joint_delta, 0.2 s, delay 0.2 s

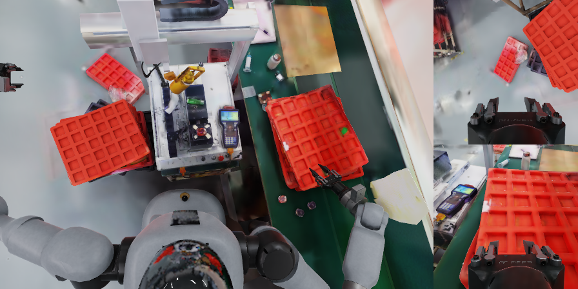R joints -138 43 90 95 39 -11 -54, 253 -584 155, 68 26 -68, 37 -93 1, 46. L joints 19 -21 1 -67 23 -18 74, 592 605 248, 47 1 -88, -87 17 -46, 48. Camera 156 4 1161, 19 -14 -97, -2 -99 13

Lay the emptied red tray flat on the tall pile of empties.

R529501474473515531495502 L486508528500488503490499
